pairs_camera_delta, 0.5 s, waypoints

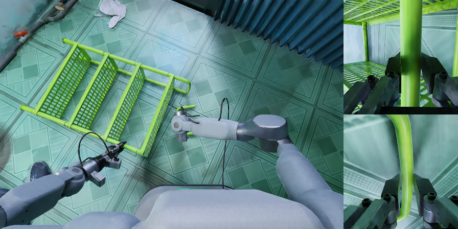R 38 45 1113, -3 0 100, -99 11 -3, 17. L -238 152 920, 48 -35 80, -24 83 51, 22. Camera 1103, 0 -26 -97

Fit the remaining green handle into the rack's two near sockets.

R: position x=+1 y=-6 z=-19 rotation rx=+0.0 ry=+0.1 rz=+0.1 grip=-17 | L: position x=+0 y=-1 z=+0 rotation rx=+0.2 ry=-0.2 rz=-0.2 grip=-22
